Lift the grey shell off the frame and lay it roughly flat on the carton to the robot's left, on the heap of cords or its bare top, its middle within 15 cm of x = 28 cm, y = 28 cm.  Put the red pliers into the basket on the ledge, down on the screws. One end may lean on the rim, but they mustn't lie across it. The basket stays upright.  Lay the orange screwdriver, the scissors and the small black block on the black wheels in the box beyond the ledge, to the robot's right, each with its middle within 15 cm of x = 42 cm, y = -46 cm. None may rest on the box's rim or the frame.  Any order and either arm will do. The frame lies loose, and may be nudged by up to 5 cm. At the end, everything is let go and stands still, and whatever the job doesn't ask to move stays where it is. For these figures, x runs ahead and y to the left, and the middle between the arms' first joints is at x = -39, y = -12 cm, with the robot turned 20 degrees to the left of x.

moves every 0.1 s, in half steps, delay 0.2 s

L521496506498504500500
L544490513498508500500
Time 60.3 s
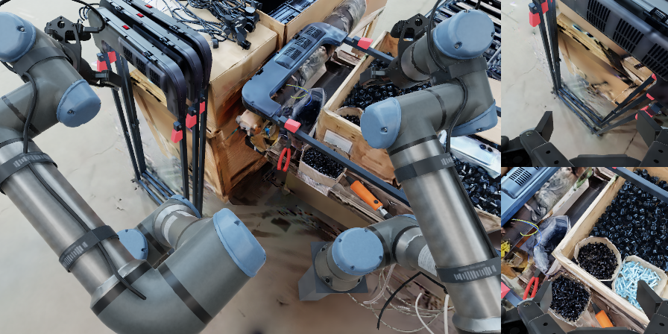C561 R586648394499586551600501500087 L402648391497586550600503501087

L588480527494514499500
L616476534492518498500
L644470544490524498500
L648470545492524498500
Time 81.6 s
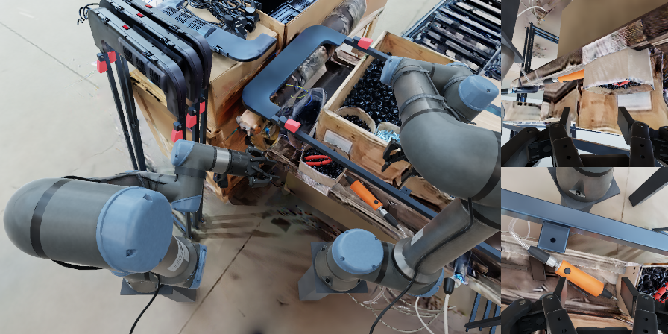C561 R606703355469593478410479537059 L522712364587548508487506599053

R496564487521434526500
R496564489524434525500
R496562491526436523500
R495562493529436520500
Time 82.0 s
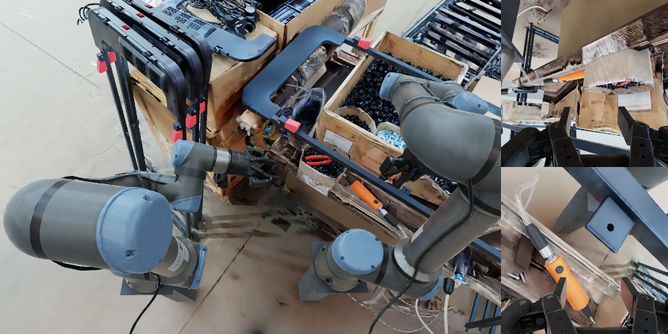C561 R606715352464590475408462495059 L522712363587548508487506599053

R494564497534438515500
R494566501537440511500
R494566509538450503500
R495564513537458499500
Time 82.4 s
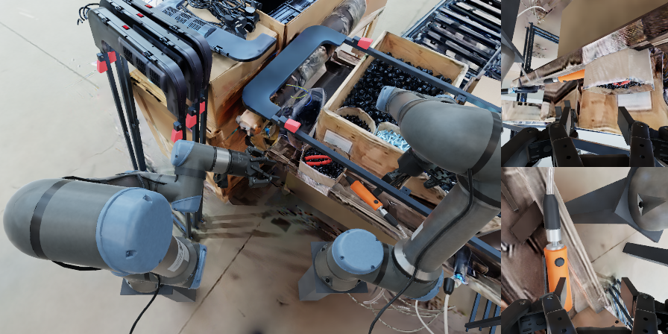C561 R605726352464590478423457453059 L522712363587548508487506599053

R495554515532474494500
R497546516525484495500
R498524510513496496500
R499510504
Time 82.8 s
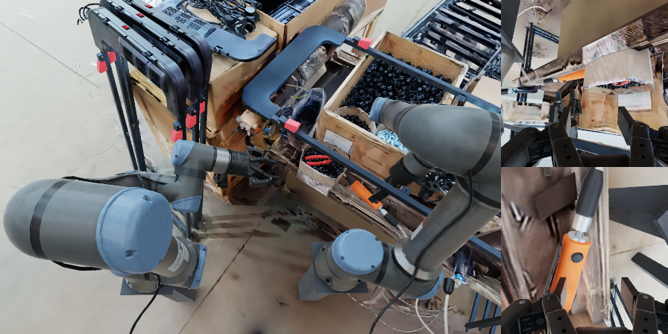C561 R604737354468594489437471428059 L522712363587548508487506599053

hold
hold
R499510504507504495500
R498520508512508490500
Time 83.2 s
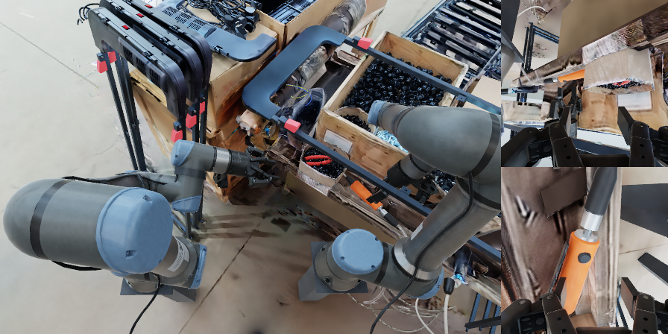C561 R604740355469595493437474427059 L522712363587548508487506599053

R500526512513514486500
R501522515509518487500
R504518513506522491500
R502514513504524491500
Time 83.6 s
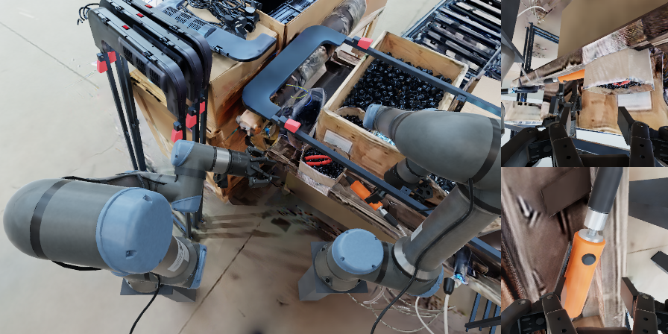C561 R604743356475597500432482429059 L522712363587548508487506599053

R502512511502524492500
R502512511500524492500
R502518511499524494500
R500522510500524492500
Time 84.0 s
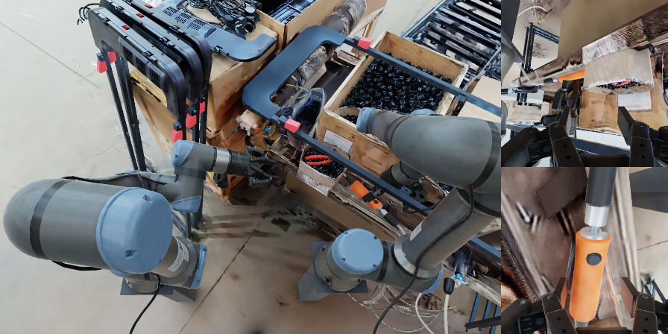C561 R604745358481598505421488440059 L522712363587548508487506599053

R497530507501518494500
R495536505500510498500
R495528503500502500492
R498518502500500500492
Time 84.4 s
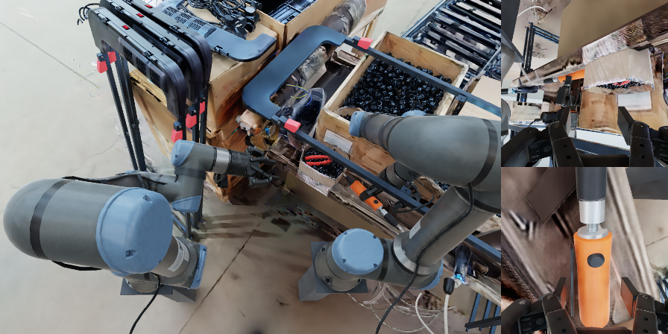C561 R604750360485599507414491450059 L522712363587548508487506599053

R500504500500500500460
R500502500500500500460
R500500500500500500460
R500500500500500500461
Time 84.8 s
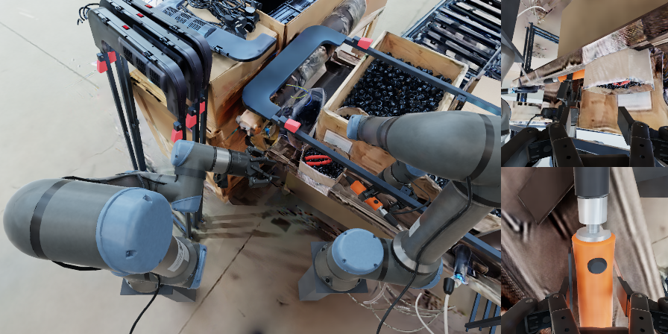C561 R604752360485599508413491451045 L522712363587548508487506599053

R507486495500500500461
R512472488500500500461
R515464487
R512470488500500500463
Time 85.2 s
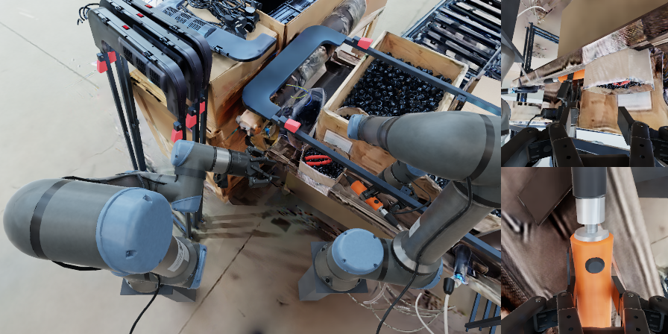C561 R605751359485599507413491451038 L522712363587548508487506599053

R507482495500500500463
R504492499500500500462
hold
hold
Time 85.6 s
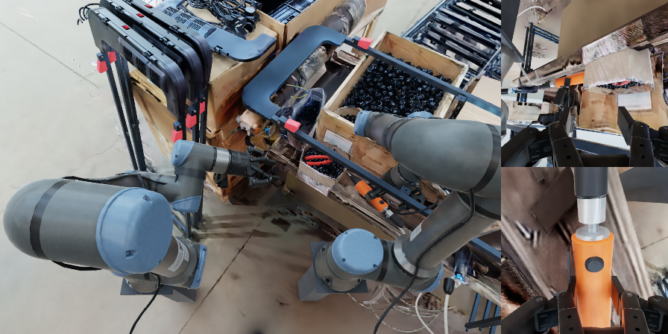C561 R606747357485599507413491451038 L522712363587548508487506599053

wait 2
R503498494498490502490
R506498489495480503490
R507498485493472505490
R507498487493474505490
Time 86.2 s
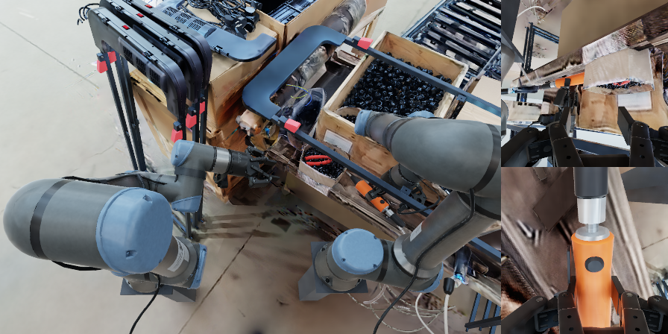C561 R607747357485599506415490448038 L522712363587548508487506599053

R505494487493476505490
R505490487493476505490
R503480484489478506490
R503470484486480508490
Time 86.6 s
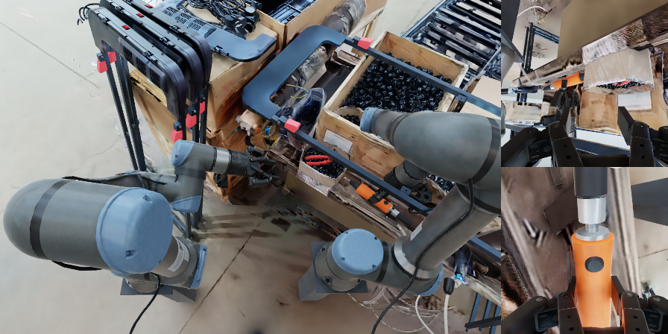C561 R608746355481598499425485436038 L522712363587548508487506599053

R499458485482490509490
R497450485482496509490
R494440491482508507490
R494434491482512507490
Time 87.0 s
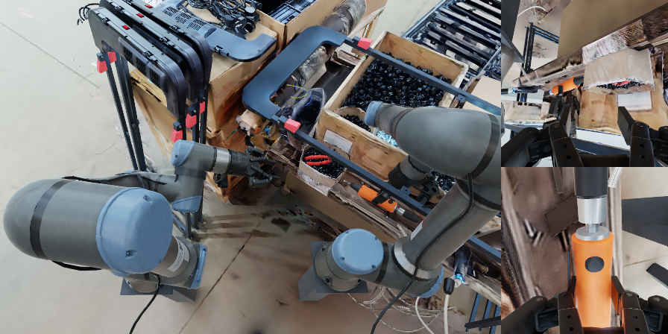C561 R608740352478597488433476430038 L522712363587548508487506599053

R493414503489524504490
R493400513495532503490
R497390538515526497490
R500392555530512493490
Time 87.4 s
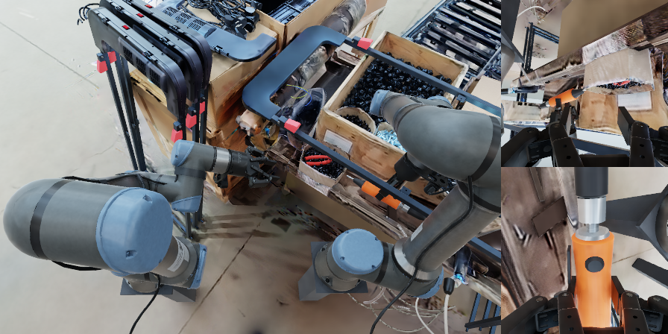C561 R607727351473594482428467439038 L522712363587548508487506599053

R508398577543492488490
R514406586543484488490
R520418599544476482490
R524424608547476478490
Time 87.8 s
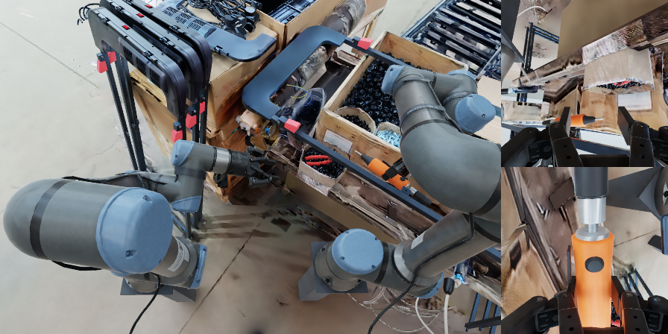C561 R608708362476597501423481439038 L522712363587548508487506599053

R529442628548474471490
R534458641549476467490
R539486650544478462490
R540502650542480459490
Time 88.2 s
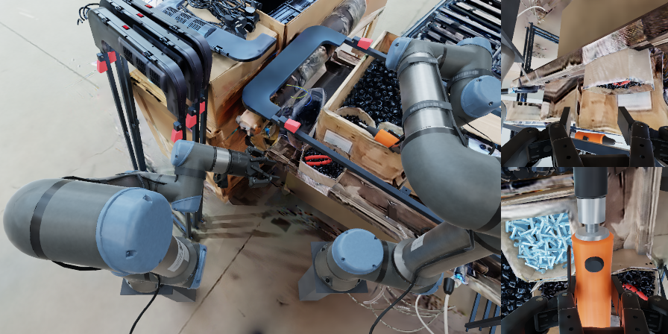C561 R612696382488596526433512427038 L522712363587548508487506599053

R542518651537484456490
R540524650537486454490
R543534647535492456490
R544538645535494458490
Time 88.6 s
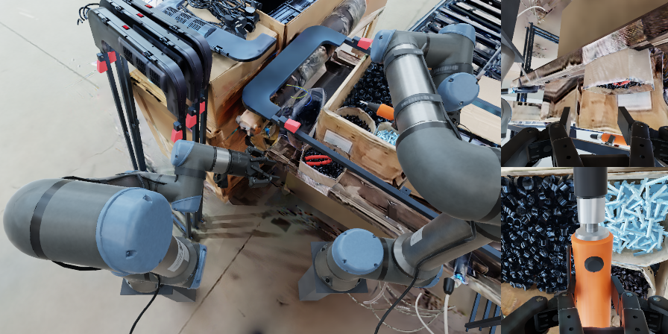C561 R620696409508586550450546427038 L522712363587548508487506599053

R551546640535500464490
R551550636536504470490
R554560622536508482490
R552566614533508488490
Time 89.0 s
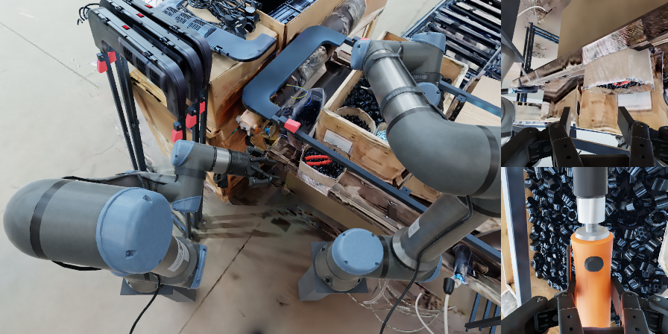C561 R628703435526569568466572439038 L522712363587548508487506599053

R544568588523506494490
R534566570513504496490
R520552543
R514540533
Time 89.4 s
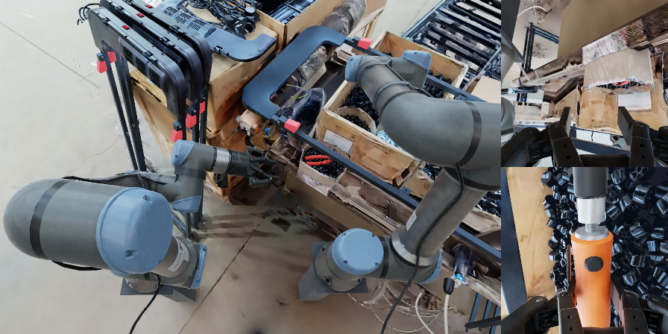C561 R637714454534554577470584455038 L522712363587548508487506599053

R507520516502500500520
R504510509502500500520
R500500502502500500520
R500502500500500500514
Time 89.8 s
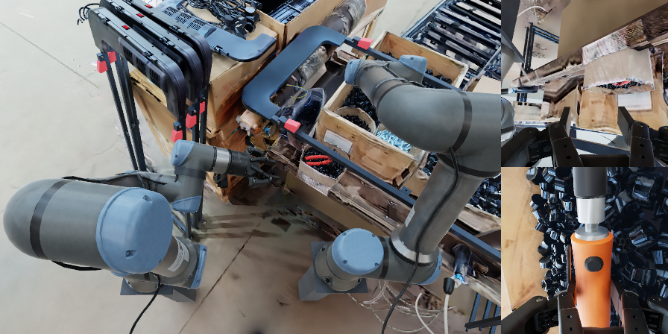C561 R639721459534553578469584456040 L522712363587548508487506599053

hold
hold
hold
hold
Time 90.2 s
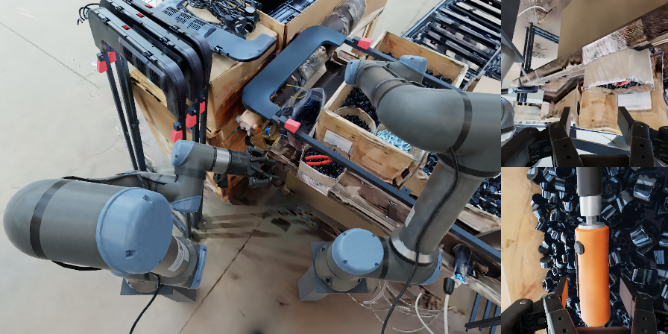C561 R639721459534552578469585456058 L522712363587548508487506599053

R492488480
R483474460
R468450421494502509500
R461438397490506519500
R455432373479510533500
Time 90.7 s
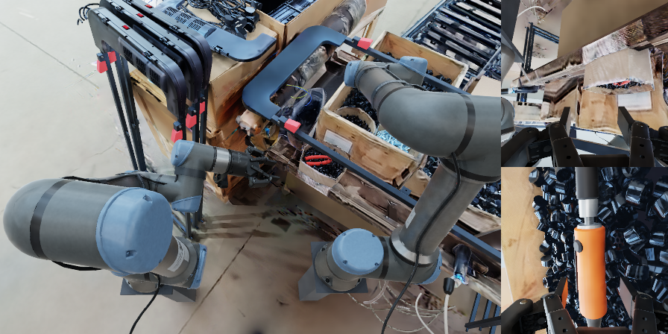C561 R638719454534553578469584456058 L522712363587548508487506599053

R454436369474514542500
R455440363468518549500
R455442361468520549500
R456446359464522548500
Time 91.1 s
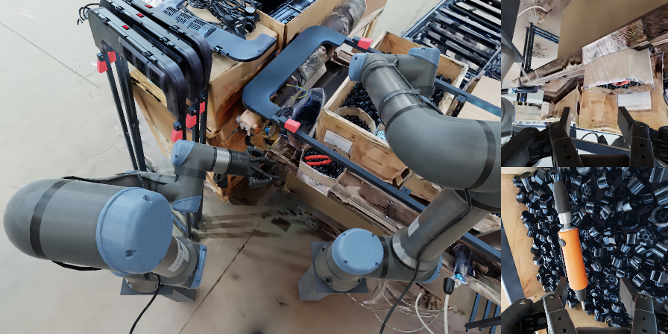C561 R630708432526569567450569448058 L522712363587548508487506599053

R455446361462524548500
R454456359461524543500
R452466356462524540500
R451490354461520535488
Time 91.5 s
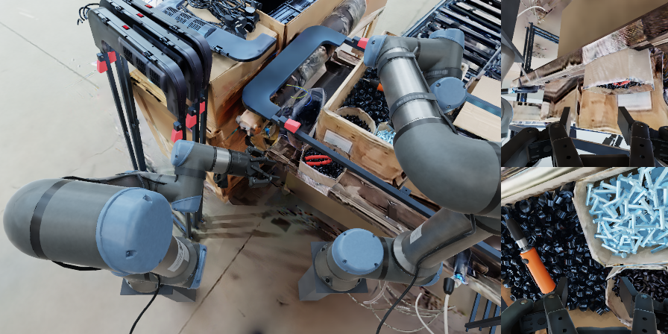C561 R622699407510588546426538444058 L522712363587548508487506599053

R451506352459518533488
R455530363462514529489
R461542376462512527500
R468564392464510528500
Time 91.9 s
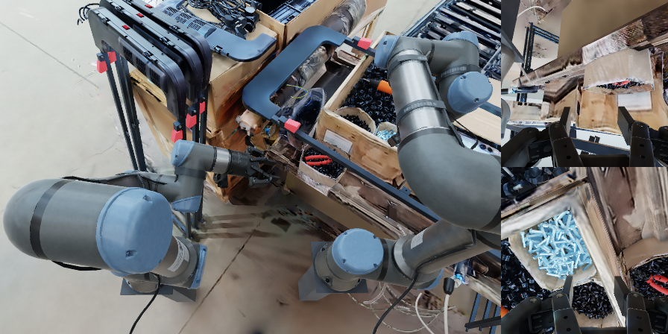C561 R613697381494597523414507449046 L522712363587548508487506599053

R474578401462506527500
R480594415464496528500
R484600424465488526500
R491600443475474524500
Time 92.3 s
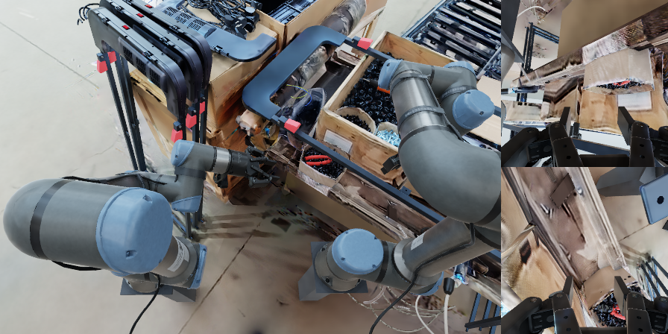C561 R607709361478598501413481455046 L522712363587548508487506599053

R496598458486466520500
R500586480498466512500
R498576489503472505500
R500566498507484497500
